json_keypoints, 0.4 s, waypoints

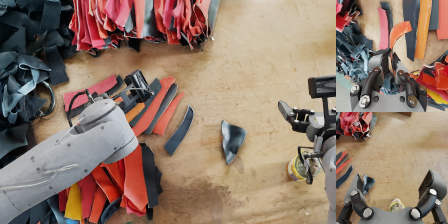R 462 -237 205, 81 14 -57, 16 -99 -2, 121. L 458 222 91, 43 23 -87, -72 -50 -49, 2. Camera 191 50 1025, 27 1 -96, 4 -100 0
{"right": {"points": [365.1, -253.0, 273.5, 451.2, -167.2, 205.9, 473.0, -306.1, 203.5]}, "left": {"points": [406.4, 193.9, 195.6, 450.5, 216.0, 85.7, 466.4, 227.1, 96.5]}}

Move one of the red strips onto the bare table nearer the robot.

{"left": {"points": [306.8, 79.7, 217.6, 340.0, 92.3, 102.5, 355.8, 102.0, 109.9]}}
